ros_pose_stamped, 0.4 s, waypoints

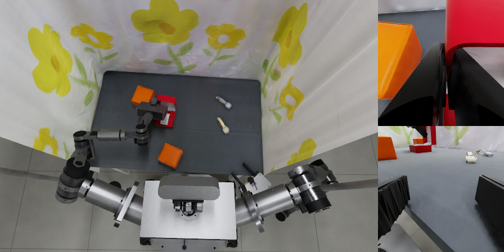R 135 -263 22, 75 64 -14, 65 -76 0, 72. L 494 185 95, 74 -13 -66, -17 -99 1, 2. Camera -27 -3 1301, 30 1 -95, 3 -100 0
right_pose: {position: {x: 0.1352, y: -0.2628, z: 0.0221}, orientation: {x: -0.710, y: -0.259, z: -0.615, w: 0.227}}
right_gripper: {position: 0.0720}
left_pose: {position: {x: 0.4944, y: 0.1855, z: 0.0946}, orientation: {x: 0.909, y: -0.073, z: 0.409, w: 0.039}}
left_gripper: {position: 0.0022}

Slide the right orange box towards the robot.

right_pose: {position: {x: 0.1352, y: -0.2630, z: 0.0221}, orientation: {x: -0.710, y: -0.259, z: -0.614, w: 0.227}}
right_gripper: {position: 0.0719}
left_pose: {position: {x: 0.4941, y: 0.1844, z: 0.0933}, orientation: {x: 0.909, y: -0.070, z: 0.409, w: 0.040}}
left_gripper: {position: 0.0314}
